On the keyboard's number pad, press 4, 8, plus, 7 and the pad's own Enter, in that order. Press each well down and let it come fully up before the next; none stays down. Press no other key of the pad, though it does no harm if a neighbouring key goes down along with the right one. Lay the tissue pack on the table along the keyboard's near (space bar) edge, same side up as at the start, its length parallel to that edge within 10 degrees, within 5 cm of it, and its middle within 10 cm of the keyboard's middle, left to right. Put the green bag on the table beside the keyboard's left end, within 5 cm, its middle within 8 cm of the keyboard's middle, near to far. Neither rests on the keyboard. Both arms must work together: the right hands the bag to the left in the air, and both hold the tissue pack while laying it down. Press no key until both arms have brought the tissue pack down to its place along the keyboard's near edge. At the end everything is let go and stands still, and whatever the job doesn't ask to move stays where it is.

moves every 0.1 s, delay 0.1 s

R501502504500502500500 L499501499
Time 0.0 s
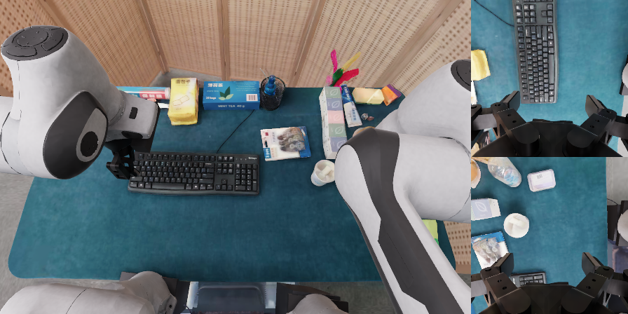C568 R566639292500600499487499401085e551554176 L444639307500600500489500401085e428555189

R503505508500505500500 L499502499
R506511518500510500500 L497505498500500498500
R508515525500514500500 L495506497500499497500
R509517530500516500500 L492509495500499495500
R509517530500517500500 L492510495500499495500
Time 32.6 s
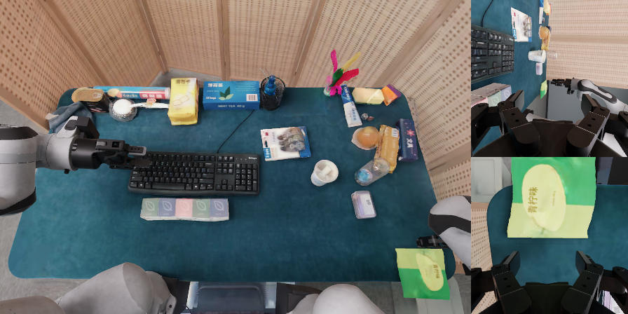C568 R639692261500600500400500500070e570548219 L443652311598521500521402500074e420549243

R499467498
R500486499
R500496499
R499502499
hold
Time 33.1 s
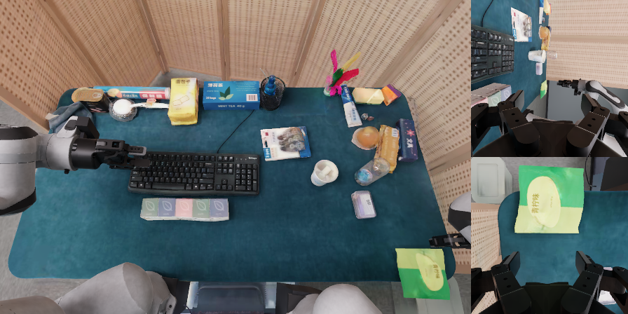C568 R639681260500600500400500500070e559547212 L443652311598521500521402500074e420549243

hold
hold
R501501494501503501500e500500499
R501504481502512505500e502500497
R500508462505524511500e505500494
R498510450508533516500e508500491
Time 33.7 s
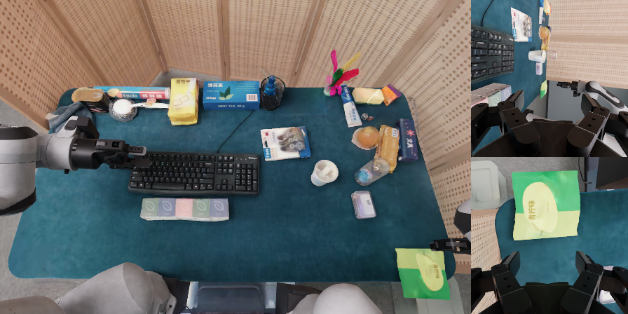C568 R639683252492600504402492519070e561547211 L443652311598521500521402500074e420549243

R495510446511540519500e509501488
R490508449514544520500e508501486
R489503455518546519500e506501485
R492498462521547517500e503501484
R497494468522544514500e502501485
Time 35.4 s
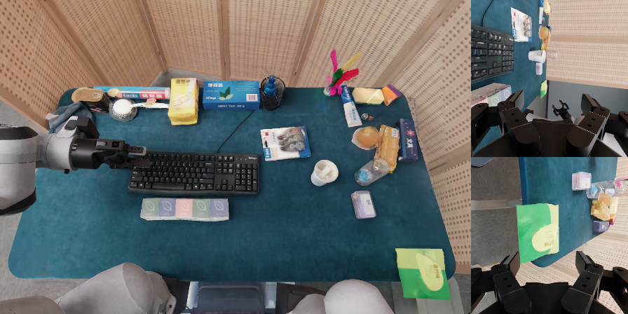C568 R637682215504566575504425566070e566548199 L443652311598521500521402500074e420549243

R500516500513500499500
R501520501516500499500
R501522500519500499500
R501522500518499498500
R502519500518500498500
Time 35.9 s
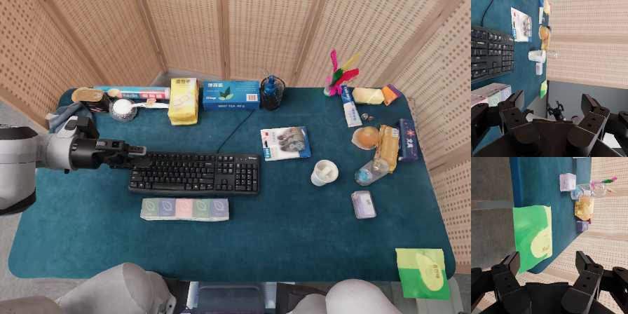C568 R636692216505542591503409542070e597560202 L443652311598521500521402500074e420549243

R501519501518500499500
R501520501518500499500
R501521500518499498500
R501520501517499498500
R502519501517500499500
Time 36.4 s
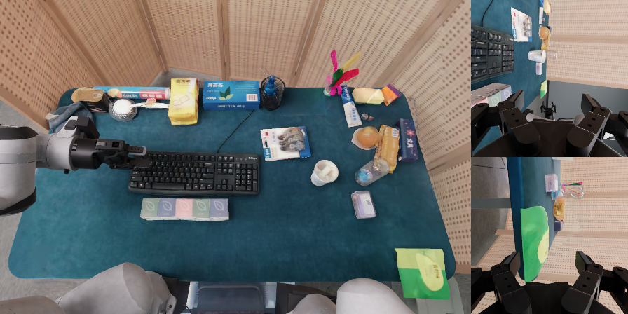C568 R636701217506515599501401515070e621580197 L443652311598521500521402500074e420549243

R502518509512500499485
R502516517507500499485
R502508524502499500489
R503503524
R501501518
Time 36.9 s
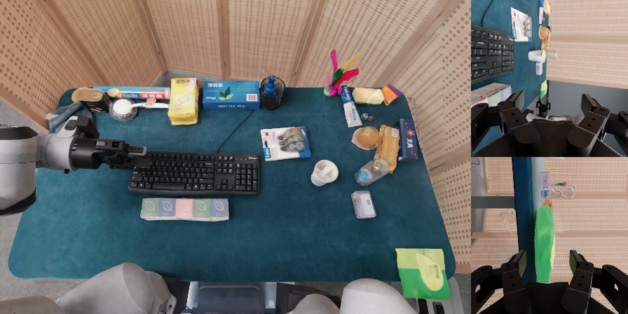C568 R636709224505499600500400499055e629596192 L443652311598521500521402500074e420549243

R501499513
R500499506499500500460
R501499502499500500460
R500499501500500500460
R500499501500500500460
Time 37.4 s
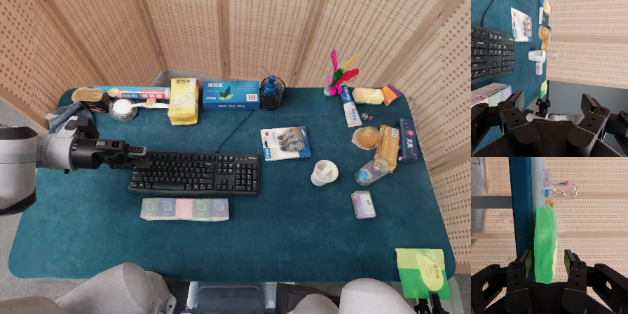C568 R637709228505500600500400500038e629595195 L443652311598521500521402500074e420549243

R500499501500500500466
R500499501500500500475
R500499502500500500484
R500499502500500500487
R500493501500500500487
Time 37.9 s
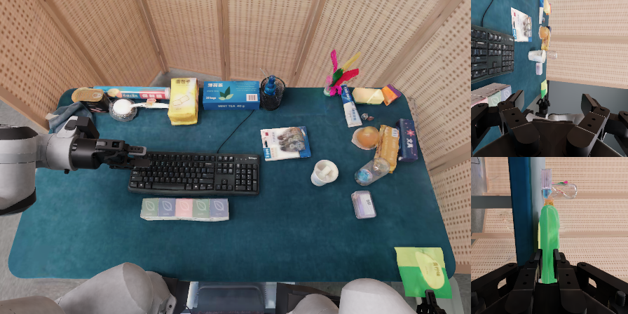C568 R637709229506499600500400499014e629594195 L443652311598521500521402500074e420549243

R500487501500500500487
R500475507
R500467514
R500460520
R500459521
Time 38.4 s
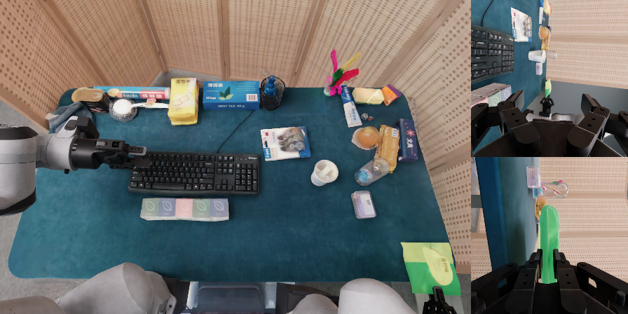C568 R637698233505499600500400499014e623585197 L443652311598521500521402500074e420549243

R500457517
R500456514
R500454512
R500454513
R499463512
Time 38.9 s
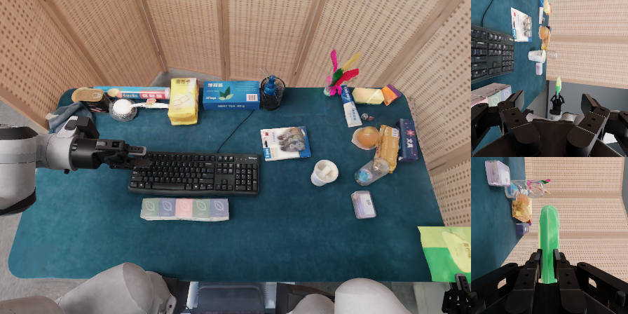C568 R638673242506499600500400499014e605564202 L443652311598521500521402500074e420549243

R499471509
R499487504
R499496501
R499502499
hold
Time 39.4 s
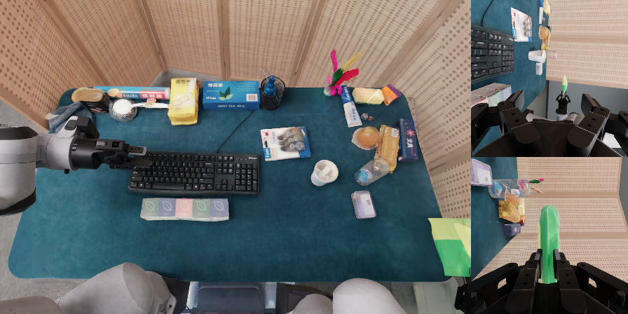C568 R638666244506500600500400500014e594556203 L443652311598521500521402500074e420549243

hold
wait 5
R499500504500499500490e499499502
R497500517499495500490e499499507
R493500534499490500490e500499514
R487500552499485500490e501499521
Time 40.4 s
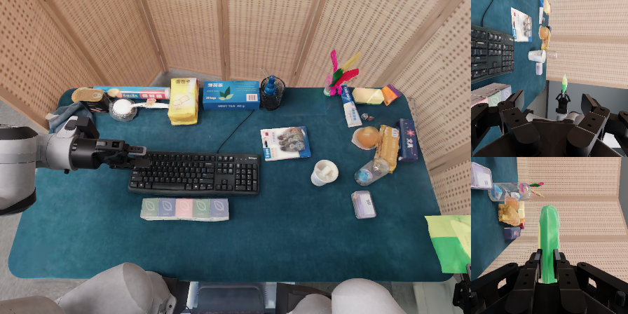C568 R636666248501500600500400500014e595557205 L443652311598521500521402500074e420549243

R480500565499482500490e501500527
R469500575499479500490e498500531
R456499582499476500490e494500535
R441498585499474500490e490500537
R425498584499472499490e485500538
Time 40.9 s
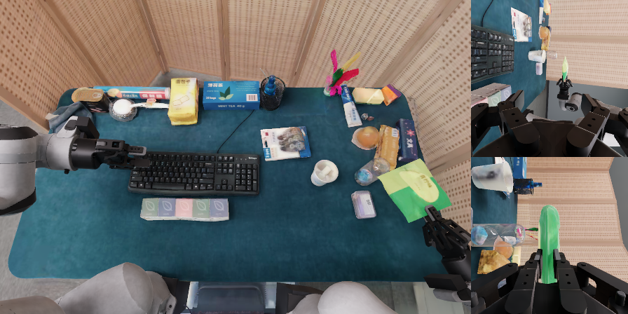C568 R615665289457500590500400500014e592556222 L443652311598521500521402500074e420549243

R409496579499471499490e479499537
R395495570499471500490e474499536
R385494556500471500490e470499532
R378494541500471500490e468500528
R376493525499472500490e466499522
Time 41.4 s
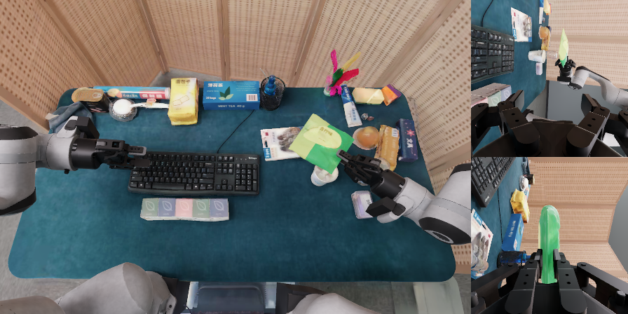C568 R564662319418500557499400500013e581556239 L443652311598521500521402500074e420549243

R377493509499474500490e465499517
R385493495500477500490e466498511
R397493484500480500490e469498507
R412493479500482500490e473499504
R430494478499486500490e478499501
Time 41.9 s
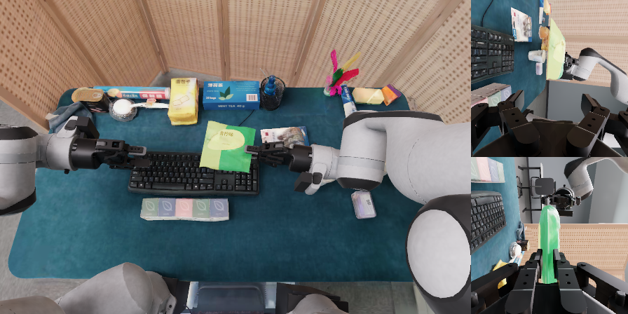C568 R503658318401500515500400500013e564556247 L443652311598521500521402500074e420549243

R451496482499490500490e485499500
R473498489500495500490e492499500
R492499497e498500499
R501500502
hold
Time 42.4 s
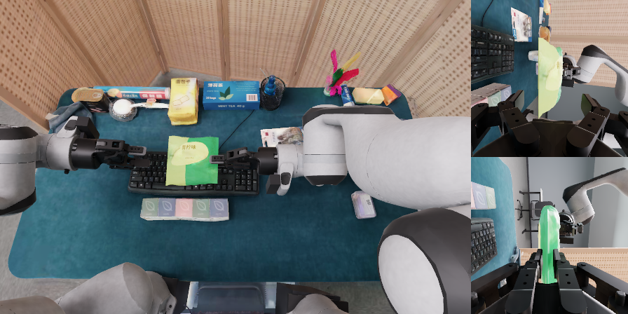C568 R484657311400499501501400500013e557556247 L443652311598521500521402500074e420549243

hold
hold
L503503501500500497500
L507506502500500494500
L513513504500500488500
L516517506501500485500
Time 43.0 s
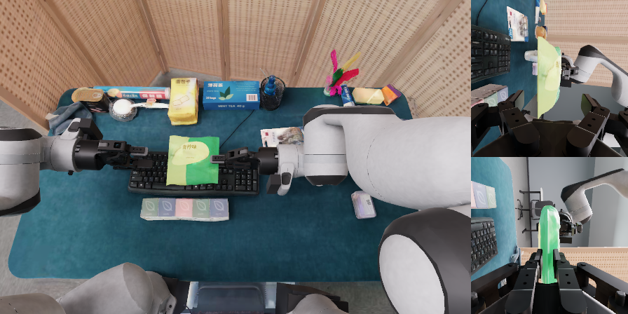C568 R485657311400500501500400500013e558556247 L446654312599513501513401501074e417552249

L517517506501500484500
L517515506500501486500
L520507504500501492480
L523503503501500497480
L519499501501499500484
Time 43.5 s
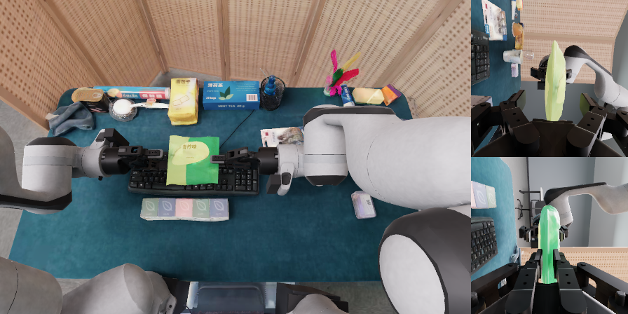C568 R485657311400500501500400500013e558556247 L455660313600493500493400501066e410559263

L514500500500499501493
L505501501500500500460
L503500501500500500460
L501500501500500500460
L501500500500500500460
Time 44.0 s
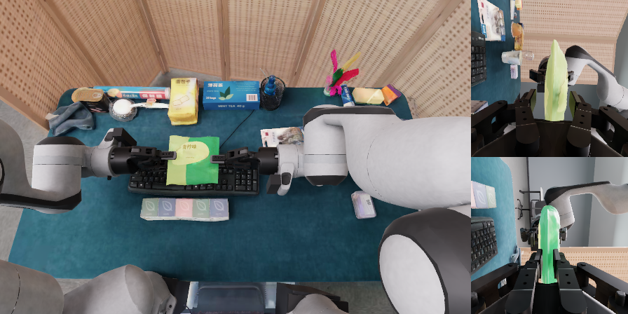C568 R485657311400500501500400500013e558556247 L459659314600494500494400500040e413558262

L501500500500500500464
L502500500500500500473
L502500500500500500482
L502500500500500500485
R499500500500500500540 L502500500500500500485
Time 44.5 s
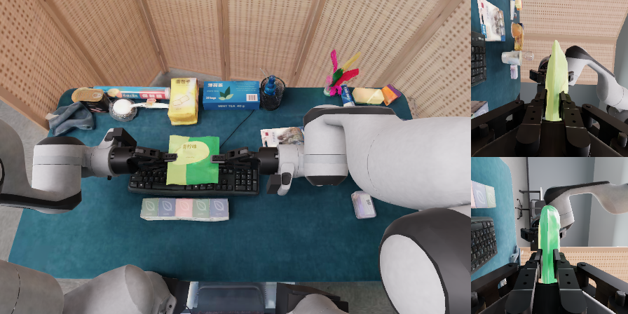C568 R485657312400499502501400500013e558556247 L460659314600494500494400500015e413558262

R500500500500500500540 L502500500500500500485
R500500500500500500540
R501500500500500500536
R509499500500500500529 L496499500
R516498500500500500520 L494497500
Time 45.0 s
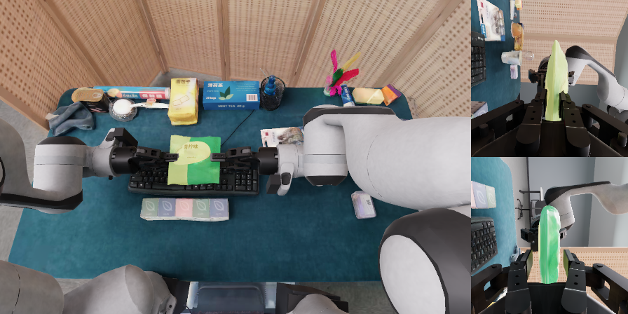C568 R485657312400500502500400500048e558555246 L460659314600494500494400500015e413558262

R524491499500500500512 L492495500
R523486499 L492494499
R518485498 L493496499
R514489498 L494497499
R508495498 L496498500
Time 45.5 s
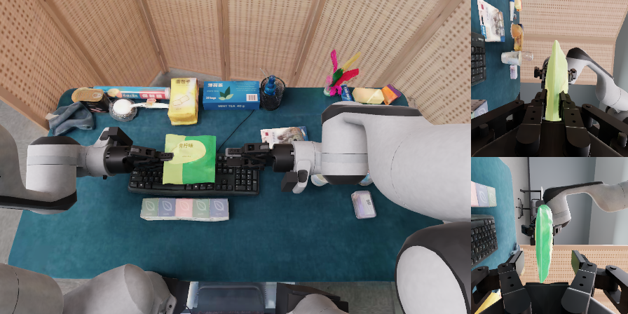C568 R494652312400500502500400499060e560553242 L457658314600494501494400500015e412557261

R507494499 L497498500
R506493499 L497498500
R507492499 L497498499
R507493499 L497498499
R506494499 L497498499
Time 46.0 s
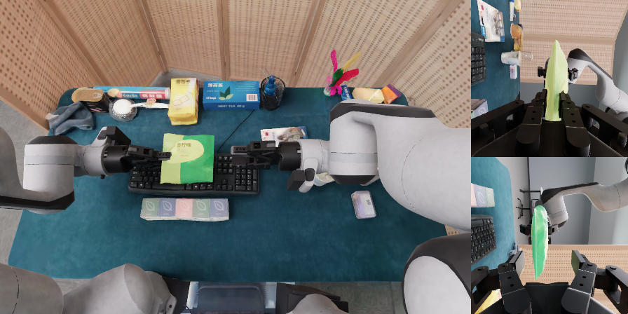C568 R497649312400500502500400499060e560552239 L456657314600494501494400500014e412557260

R506493499 L497498500
R506493499 L497498500
R504496499 L498498500
R502499499 L499499499
hold
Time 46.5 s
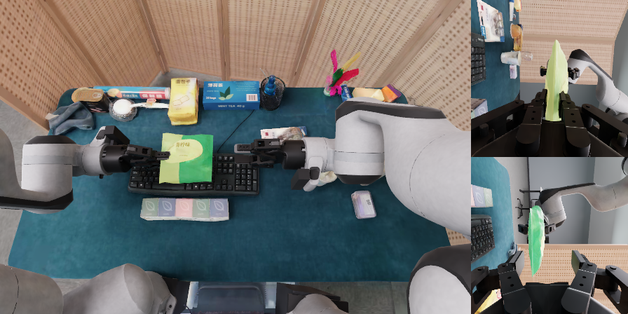C568 R499647312400500502500400499060e560551237 L455657314600494500494400500014e412557260

hold
hold
hold
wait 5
L494502503e497502502
L479507510501500503490e490506507
